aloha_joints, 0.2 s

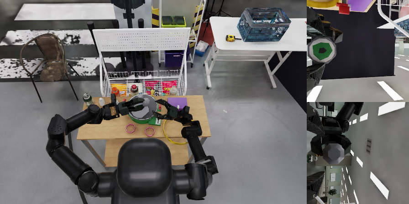R joints -15 -24 18 -87 -46 -8 62, 498 -47 326, 22 91 36, 97 -25 3, 72. L joints 90 130 66 -91 164 31 -32, 511 6 347, 27 -96 6, -2 6 100, 52. Camera -147 -31 1361, 54 -1 -84, -2 -100 1
[1.571, 2.261, 1.156, -1.587, 2.856, 0.544, -0.557, 0.55, -0.254, -0.427, 0.306, -1.517, -0.796, -0.137, 1.075, 0.76]

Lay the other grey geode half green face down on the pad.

[1.569, 2.260, 1.159, -1.589, 2.859, 0.546, -0.557, 0.44, -0.254, -0.427, 0.306, -1.517, -0.797, -0.137, 1.075, 0.76]
